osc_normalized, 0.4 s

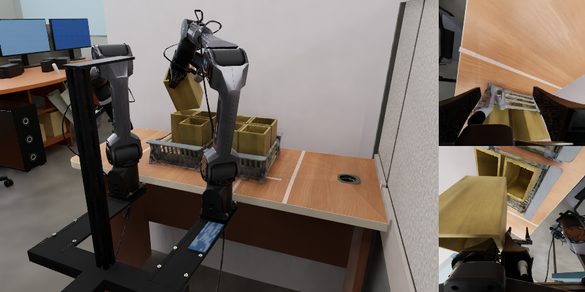R 231 106 299, 29 49 -82, -87 -22 -44, 7. L 208 296 103, 31 -27 -91, 84 53 13, 99. Camera -770 -462 515, 87 35 -36, 37 -93 0

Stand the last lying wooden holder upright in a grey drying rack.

[-0.102, 0.245, -0.017, 0.174, 0.292, -0.018, 1.00, 0.000, 0.000, 0.000, 0.000, 0.000, 0.000, -0.99]
